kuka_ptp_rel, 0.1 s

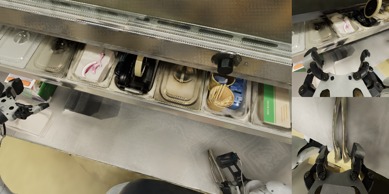R joints -95 45 79 -138 27 6 28, 271 -275 46, 17 18 -97, 53 -85 -7, 73. L joints 91 -55 -153 -121 1 -29 -82, 356 452 301, 89 -36 -29, -37 -93 1, 120. Camera 182 27 864, 41 11 -91, 26 -97 0

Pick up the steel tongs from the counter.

R: PTP_REL {A1 -0.39, A2 -0.12, A3 -0.03, A4 0.07, A5 -0.29, A6 0.06, A7 -0.23}
R: GRIP(73.7)
